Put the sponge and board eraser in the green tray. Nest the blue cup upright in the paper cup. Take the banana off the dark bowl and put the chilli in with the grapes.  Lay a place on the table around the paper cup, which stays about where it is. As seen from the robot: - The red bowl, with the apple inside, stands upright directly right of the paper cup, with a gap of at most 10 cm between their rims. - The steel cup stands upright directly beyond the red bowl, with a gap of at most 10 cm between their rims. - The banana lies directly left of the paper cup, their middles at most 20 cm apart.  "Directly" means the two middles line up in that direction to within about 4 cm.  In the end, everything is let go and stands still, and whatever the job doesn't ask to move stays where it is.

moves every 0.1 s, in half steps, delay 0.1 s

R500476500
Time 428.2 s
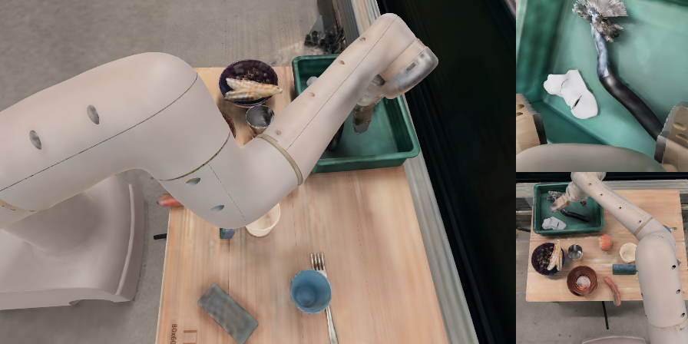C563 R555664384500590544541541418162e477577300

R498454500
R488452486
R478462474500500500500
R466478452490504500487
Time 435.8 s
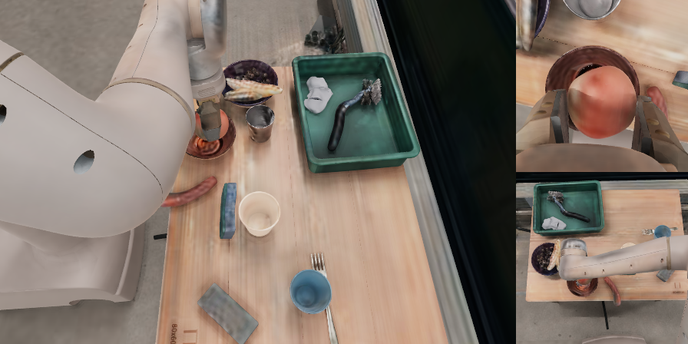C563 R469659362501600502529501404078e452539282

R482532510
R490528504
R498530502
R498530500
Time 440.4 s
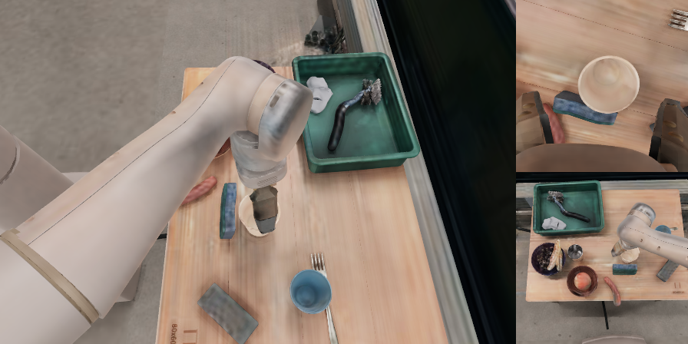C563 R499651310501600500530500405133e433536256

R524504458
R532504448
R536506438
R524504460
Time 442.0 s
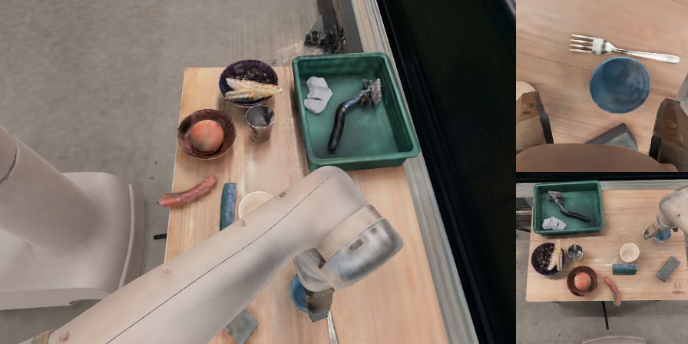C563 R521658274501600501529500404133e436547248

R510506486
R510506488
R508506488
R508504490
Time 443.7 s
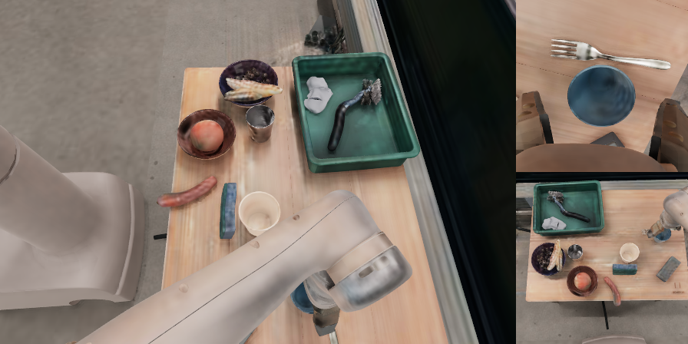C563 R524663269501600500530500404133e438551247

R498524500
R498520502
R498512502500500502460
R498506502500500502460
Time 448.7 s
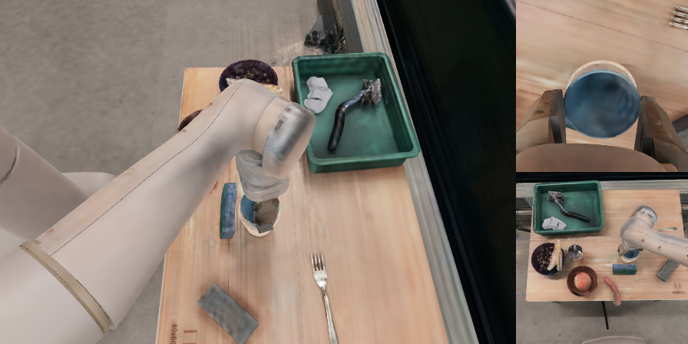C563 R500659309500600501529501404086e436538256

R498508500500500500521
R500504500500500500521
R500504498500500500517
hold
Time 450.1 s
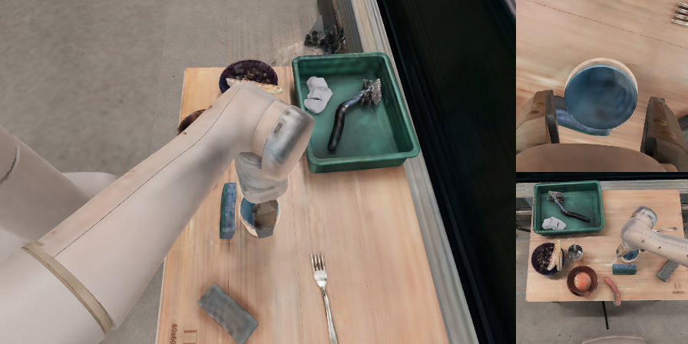C563 R499658309499600501530501404105e435538256

R490458472500506496500
R480474456502518494500
R478484450502526494500
R484490464500518496500
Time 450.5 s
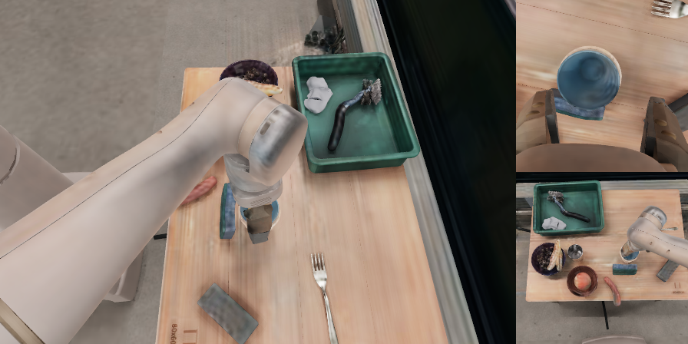C563 R496652303502600501521501402105e428533253

R488492472500518494500
R486496476502522492500
R486496472500520494500
R492496482500510498500
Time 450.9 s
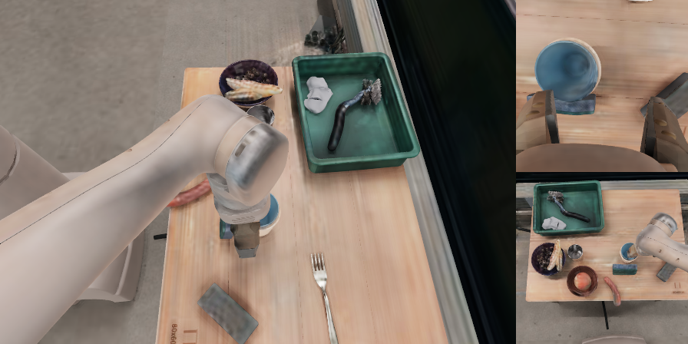C563 R492651296507600501505501400105e420530250

R496496488500508496500
R496498488500512496500
R494498486500512496500
R494498488500510496500
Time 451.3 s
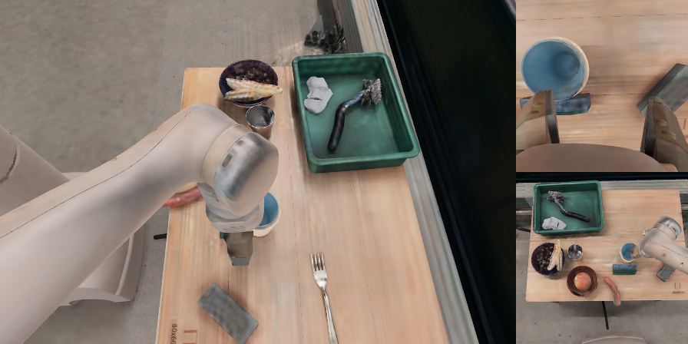C563 R492651293509600501498501400105e417529249

R494498488500510496500
R496498488500510496500
R496498492500506498500
hold
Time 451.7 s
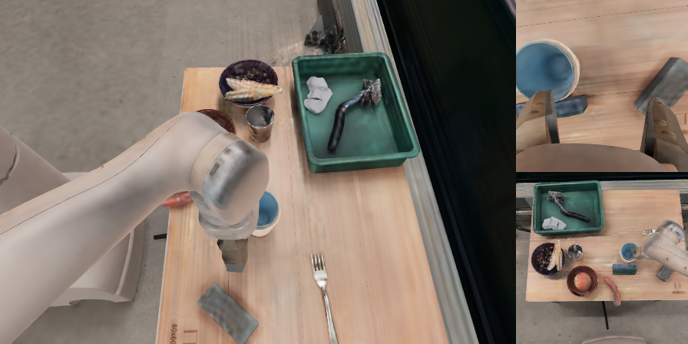C563 R490652290511599500491501400105e415528248

hold
R500498502
R500498504
R500498502
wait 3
R494500482500504500500
R488502464500508498500
R482516446500520494500
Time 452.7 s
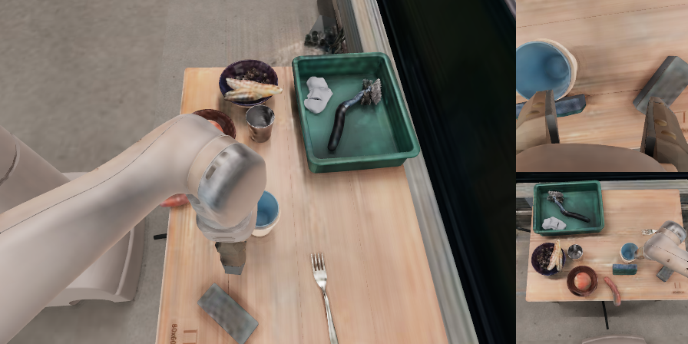C563 R489652288512599500489501401105e412528247

R480528436498530492500
R476534436496534492500
R478538440496534492500
R480542442496532492500
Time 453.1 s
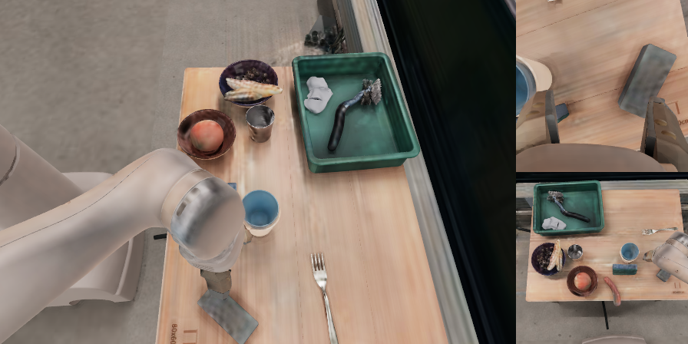C563 R486657276519598494465501406105e407528244

R480544444496534494500
R482548448496534494500
R484550450496532494500
R486554456496526496500
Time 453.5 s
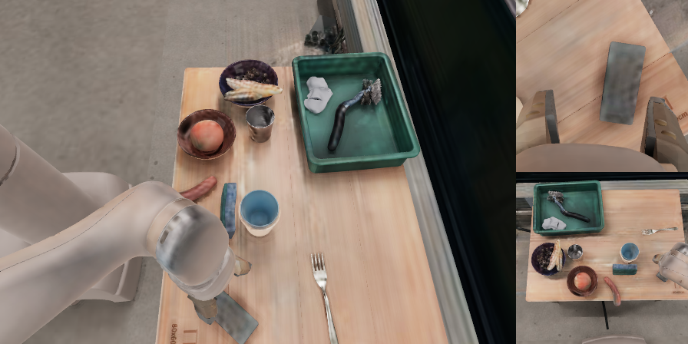C563 R483666266522597486443501418105e407530242

R490556462496520498500
R494552476498510500500
R500546488
R502538494
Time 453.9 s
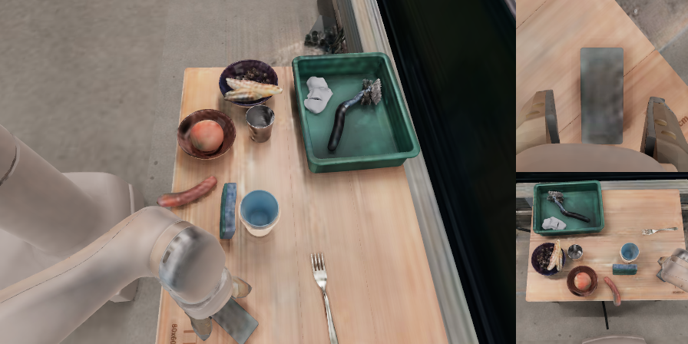C563 R482675260522596482436501423105e411535239

R504532496
R506524498
R506518498
R504510498500500500460
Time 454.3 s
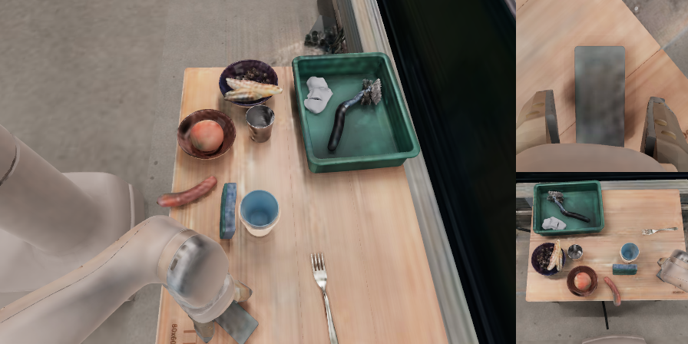C563 R482680259522596482436501423105e413538238

R502504500500500500460
R502502500500500500460
R502502500500500500460
R502502500500500500460
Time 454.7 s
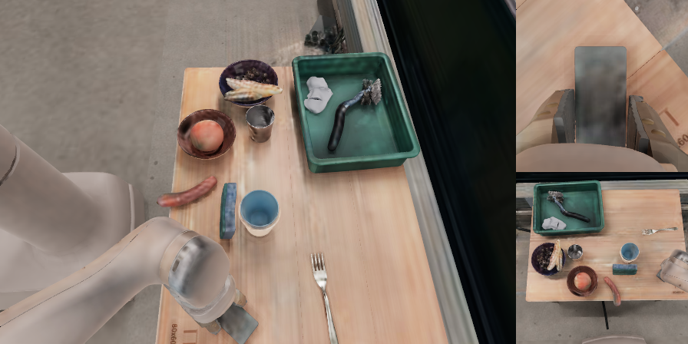C563 R482680259522596483436501423059e414539238

R502502500500500500460
R500502500500502500460
R500502500500502500460
R500482500
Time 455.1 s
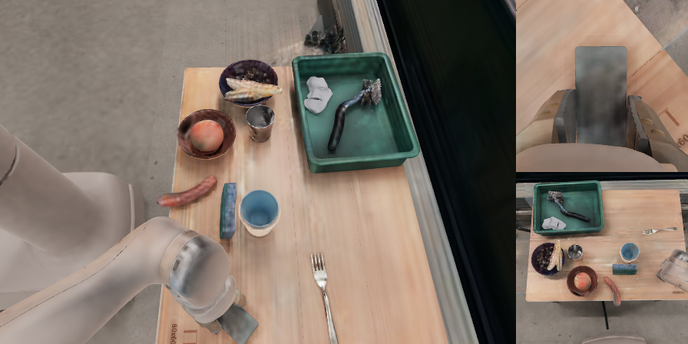C563 R483680259522596482436501423057e414539238

R500464500
R502438498
R504422496
R504446496
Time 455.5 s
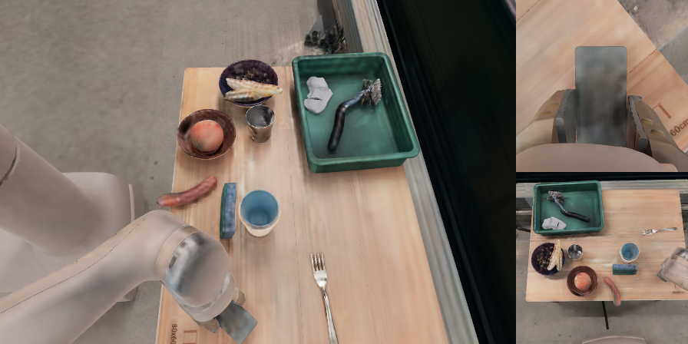C563 R482671260521596483436500423057e410535239

R504476496
R498494498
R498496500
R498496500
R498496500
hold
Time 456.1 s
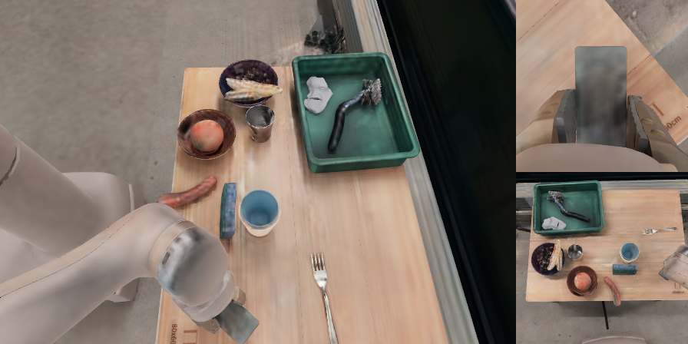C563 R483669259522596482436501423057e407532240

hold
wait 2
R506478506
R512456514
R530444528500498498490
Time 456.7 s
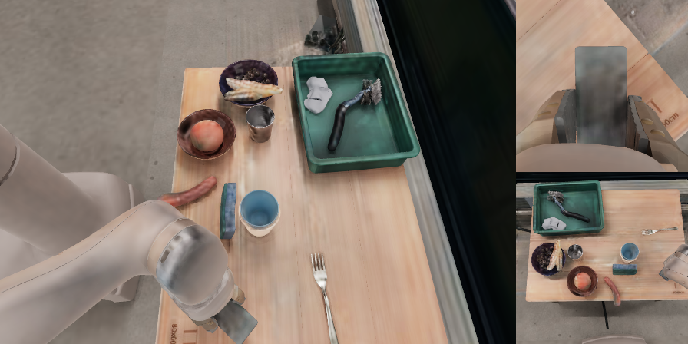C563 R482666260521596482435500424057e407531241

R542446542
R548456552500494498490
R550464556500494498490
R548468558500494500490
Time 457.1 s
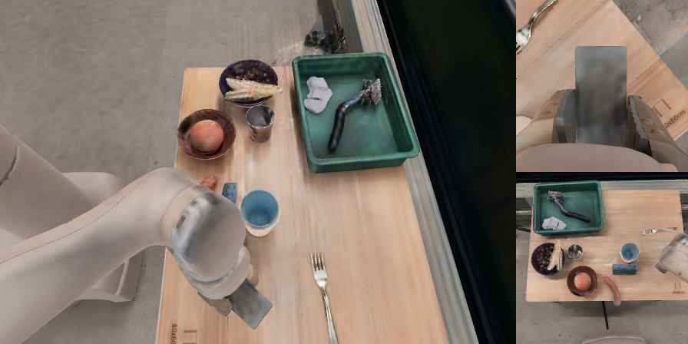C563 R491656269522596482437500423057e410528245

R550472560502494500490
R550476562502492498490
R548478562500492498490
R532486544
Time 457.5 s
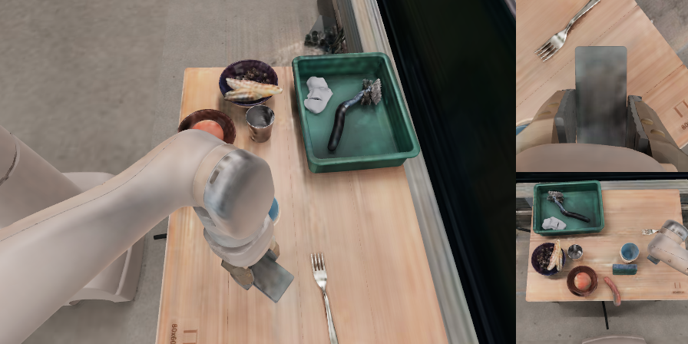C563 R500650279523596483440501420057e417528249

R534490544500494500490
R542488550
R550488562502494500490
R534494544502494500490
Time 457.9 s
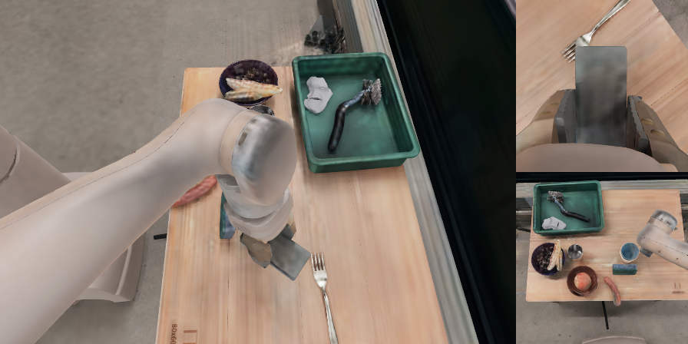C563 R507647287524596484442501419057e423529253

R532496542500494502490
R542492548498494502490
R550492562500494500490
R532498544
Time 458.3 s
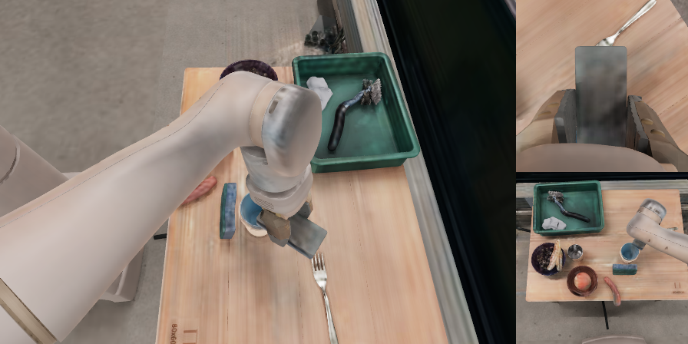C563 R516645297524596485445501417057e431532258

R532498542500494500490
R544496548500494500490
R552496562500492500490
R534500544
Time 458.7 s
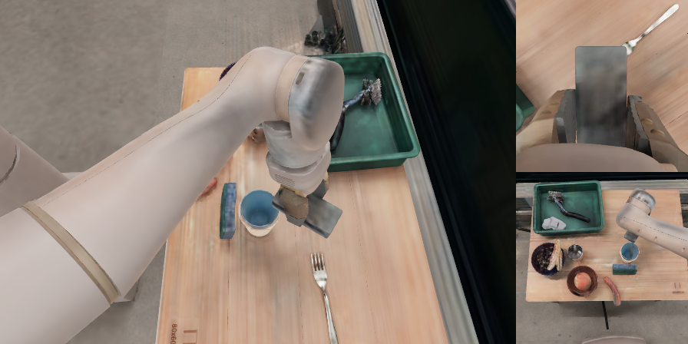C563 R522644305524596486447501415057e438534262

R532500544500496500490
R542500548500494500490
R550500562500492500490
R534502544
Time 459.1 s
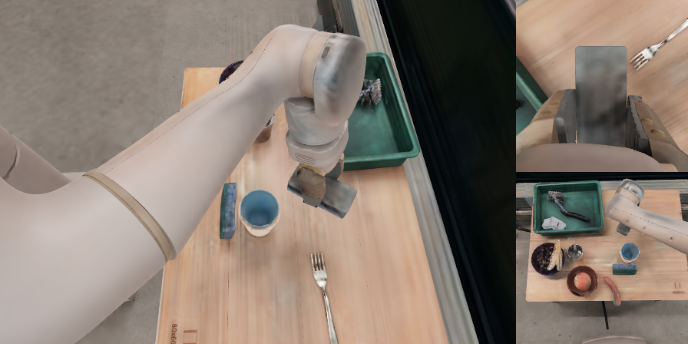C563 R531643315525596487450501413057e446537269

R534504546500496500490
R542504550500494500490
R548506562500492500490
R532506544
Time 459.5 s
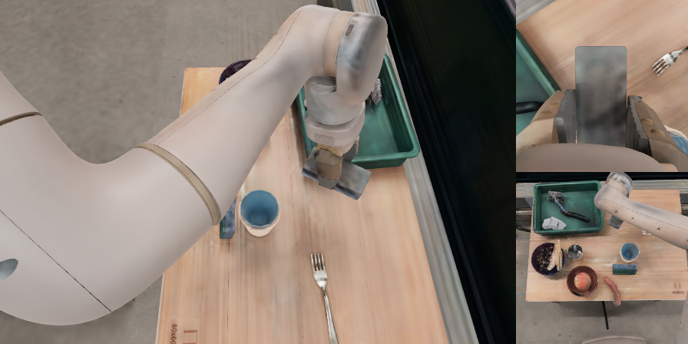C563 R539642324525596488453501412057e453540276

R532508544500496500490
R544508548500494500490
R548510562500492500490
R530510544
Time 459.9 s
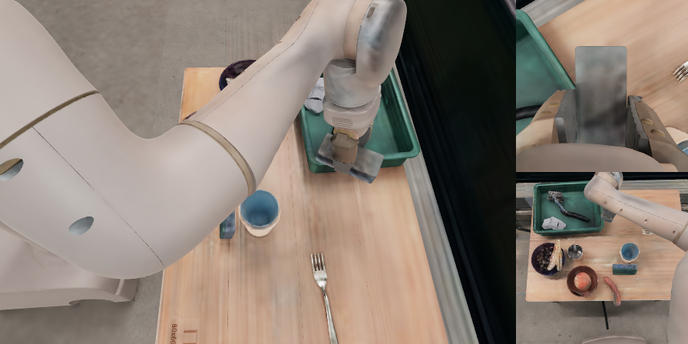C563 R546643331525596489456501410057e459544283

R532512544498496500490
R544512548498494500490
R546518564500492500490
R528516546
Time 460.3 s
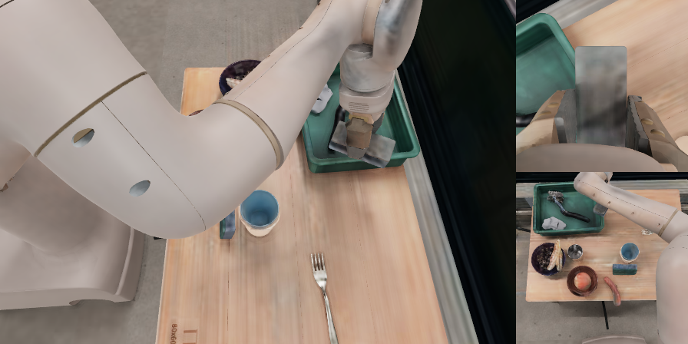C563 R555645342526596490459501409057e466549293

R530520544e524514550
R542522548498496500490e528522562
R542524560498492500490
R536534560500494500490
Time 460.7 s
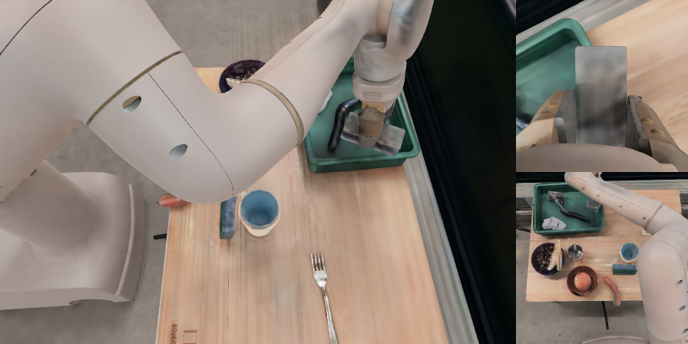C563 R561647349526596490461501408057e471553301

R538542554
R528534540500496500490
R522544536
R526554534
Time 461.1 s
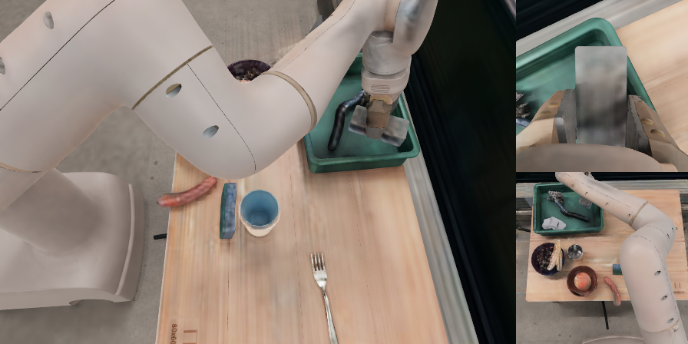C563 R568653357527596491463501407057e476561311

R516572528
R506576518
R502554504
R502542500
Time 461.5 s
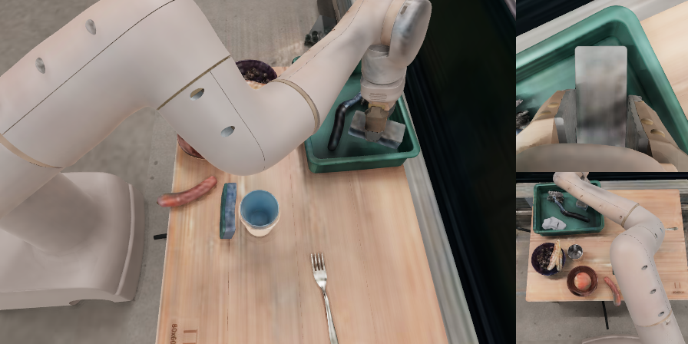C563 R570667362526596491463501407057e479569316

R504540500
R502540500
R502534500
R502526500
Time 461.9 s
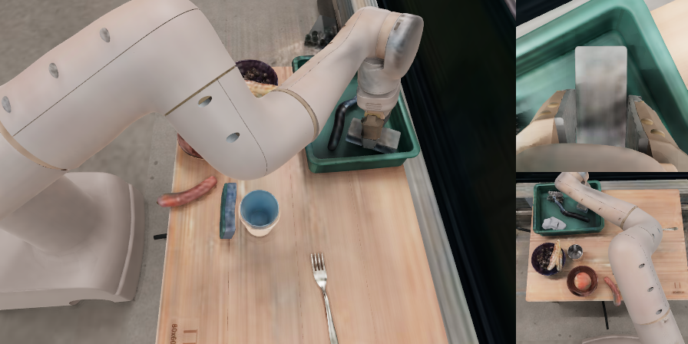C563 R571673362526596491463501407057e480572317

R502520500
R502518500
R502518500
R502518500
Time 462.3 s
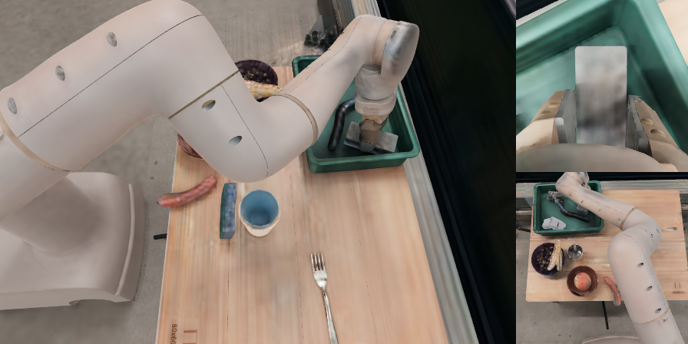C563 R571676362526596491463501407057e480574317

R502516500
R502512500
R504506500498498500514
R504502500498498500511
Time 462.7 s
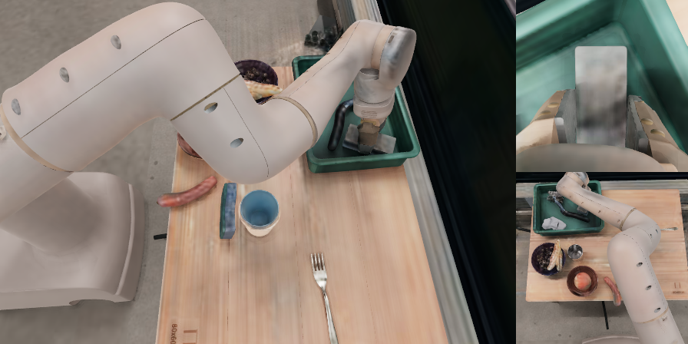C563 R571679362526596491464501407058e481576317

R502502500500500500509
hold
hold
hold
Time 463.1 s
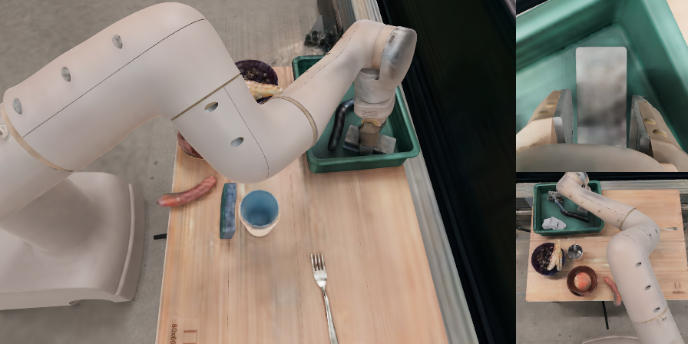C563 R571679362526596491464501407067e480575317

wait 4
R492474504
R486448506
R476432506500498500500
R468430504502496500500
R454434500506490500487
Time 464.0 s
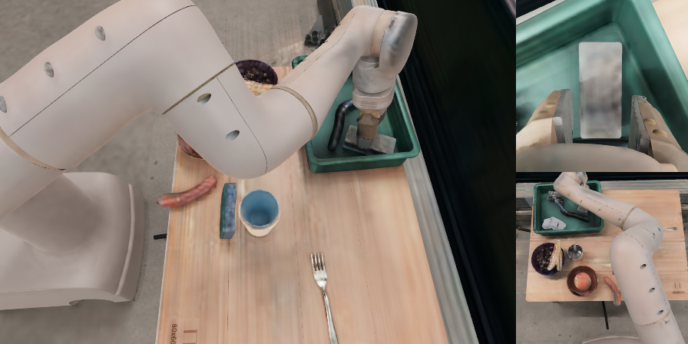C563 R567671363526596491465501406067e479569315

R446438494508484500487
R440448484510478502476
R438456482512476504482
R452468480510482504491
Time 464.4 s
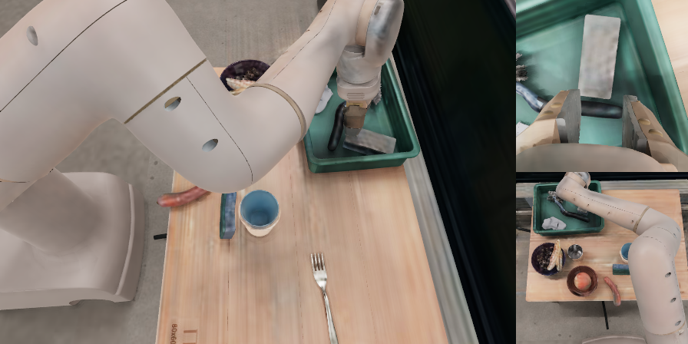C563 R555661363525597500478506403044e473558304

R452476480510480504487
R438480484510476504487
R444482480508480504493
R444484478510478506500
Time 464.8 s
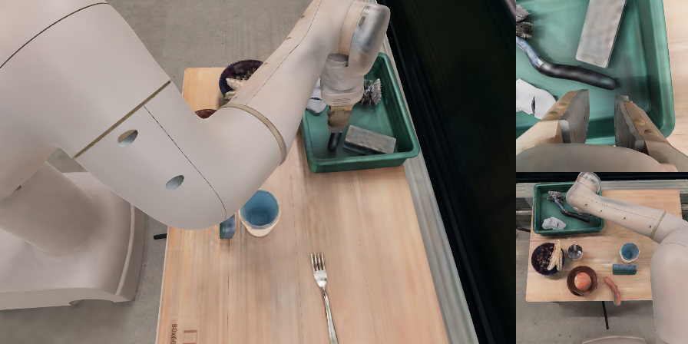C563 R544657361520597511494513401027e467553292

R434490480510476508500
R440492478508480506500
R440494480508478506500
R432496480510474508500
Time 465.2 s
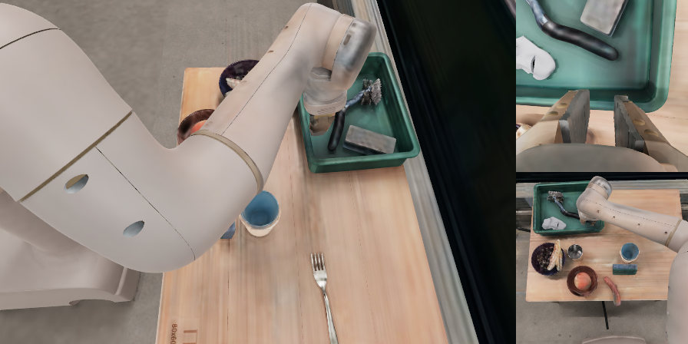C563 R530656359511597522513520403027e461550280

R442498480508480508500
R442502478508480508500
R432504482508474510500
R440504482506478508500
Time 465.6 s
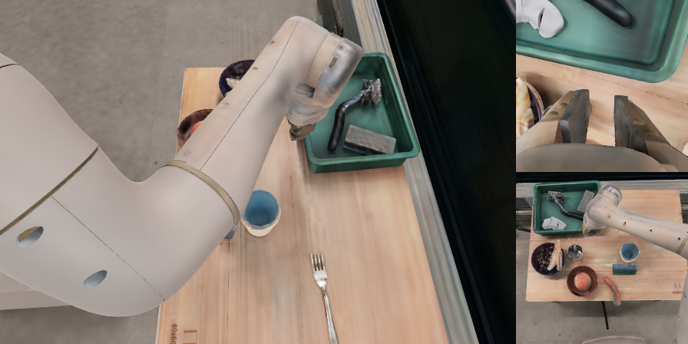C563 R517656356500596529529528408027e456550272

R440508482506480510500
R430512482506476512500
R436512482506478510500
R438514482504482508500
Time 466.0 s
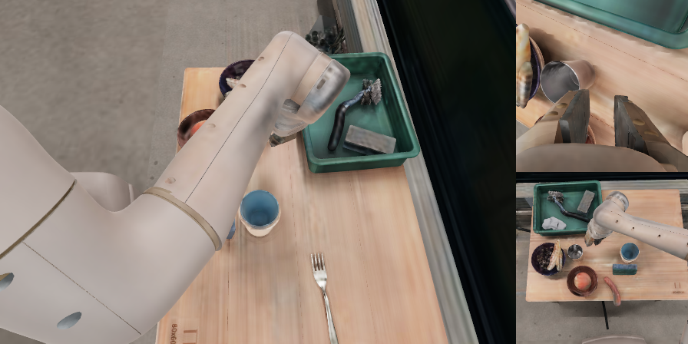C563 R505658354489594533542534416027e453551266

R432516482502484508500
R430516484502484508500
R452512488502490504500
R462512490
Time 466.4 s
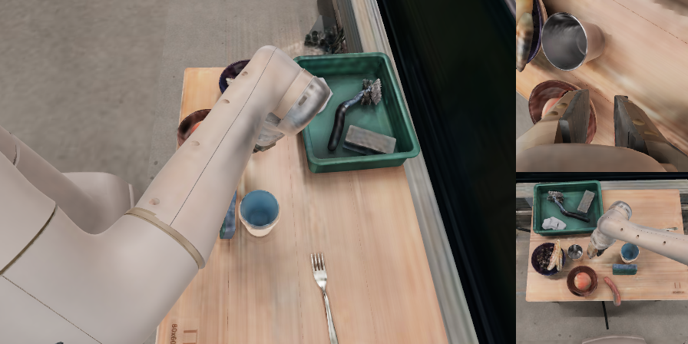C563 R494660351482593533548537421027e450552262

R462512492
R466512490
R474508492500498500500
R478506494
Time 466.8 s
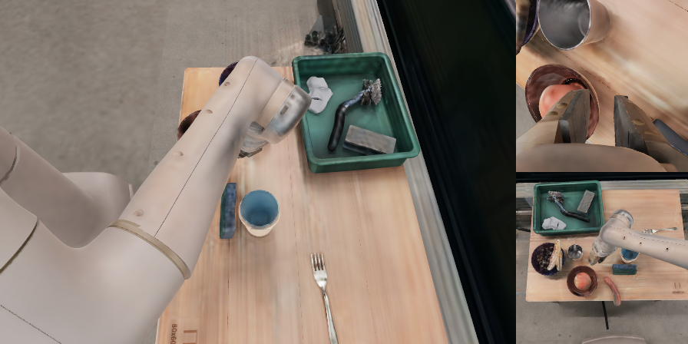C563 R486663350481592533549538421027e448552259

R482504496
R484504496
R484504498
R484504498
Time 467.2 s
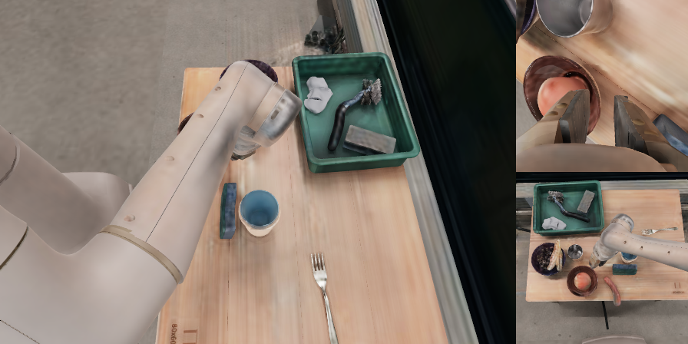C563 R483664349480592533549538422027e447552258

R486504496
R490502496
R496500498
hold
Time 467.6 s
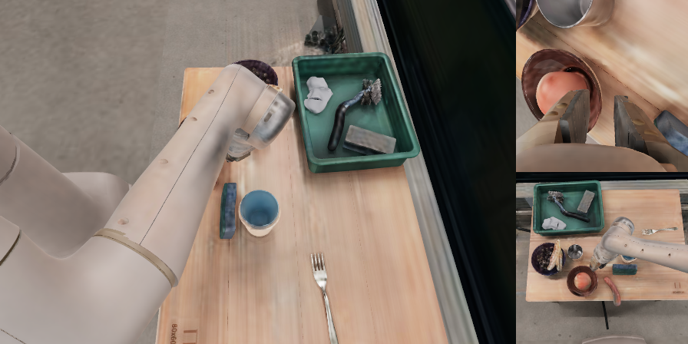C563 R481665349480592533549538422027e446551257

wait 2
R482508498
R464518496
R470528500
R484534506
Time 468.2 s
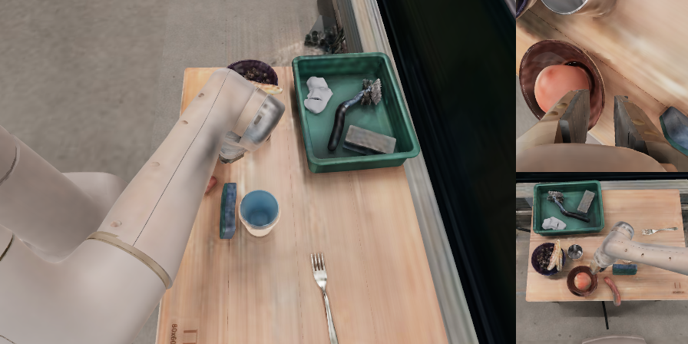C563 R477668349481592533549538422027e445552257

R490534510
R490530508
R492522506
R494518506
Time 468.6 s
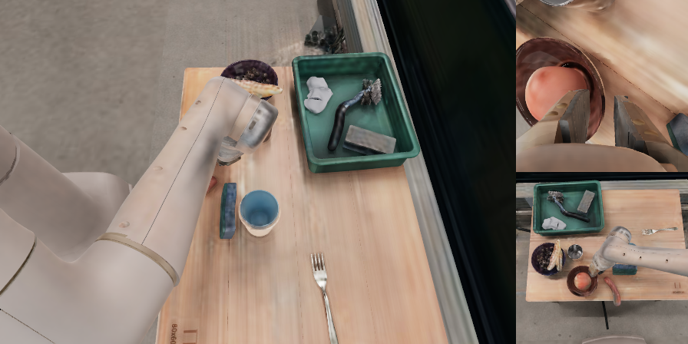C563 R476673350481592533549538422027e447554257

R496512504500498502473
R496506500500498502473
R498504500500500502487
R500502500500500500495
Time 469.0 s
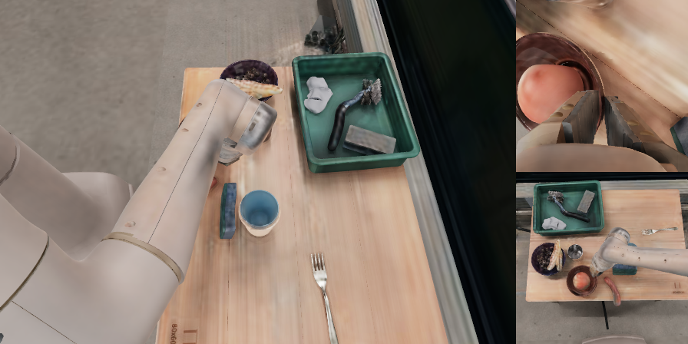C563 R475675351480592533549538422005e448555258

R500502500500500500495
R500502500500500500495
R500482500
R500464500
R502438500
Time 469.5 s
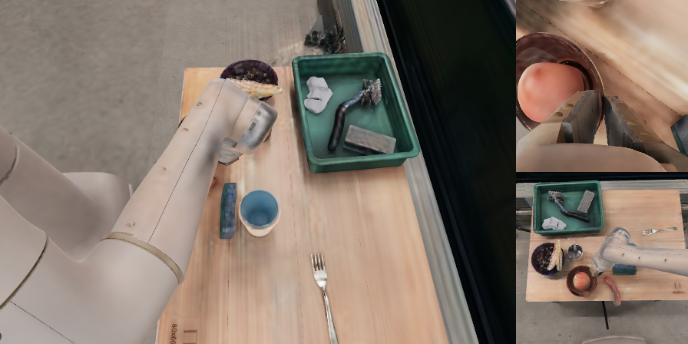C563 R474672351479592533549539422005e447554258

R504422500
R506448500
R506478502
R502494502
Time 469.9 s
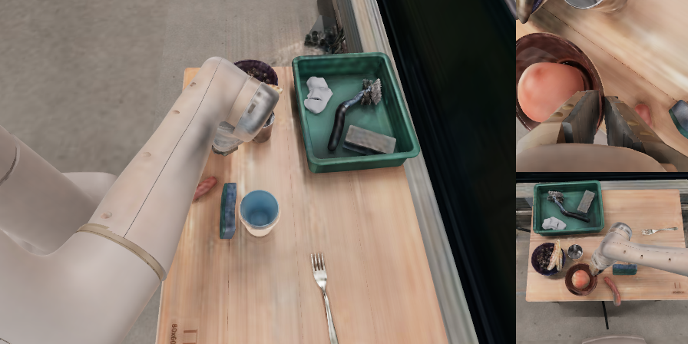C563 R475663351480592533549538422005e444549257

R500496502
R500496502
R500496502
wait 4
R504478494
R506456488
R514446474
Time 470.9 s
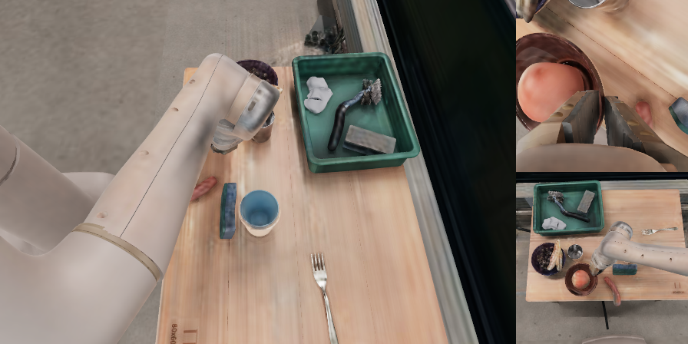C563 R475660350479592533549539422005e442548256

R518446460
R524450442
R528452430
R530462428
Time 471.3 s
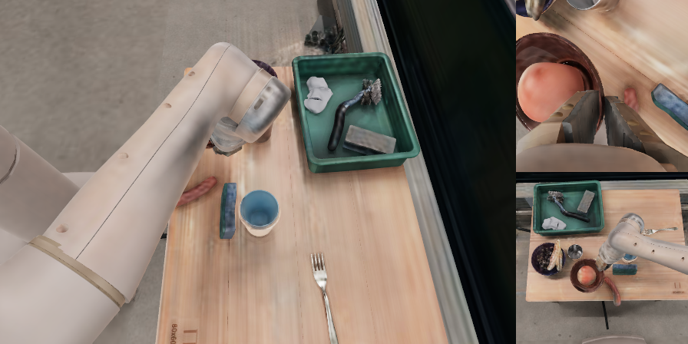C563 R478650342479592533550539423005e435543253

R528470430
R524476434
R526480432
R528482430
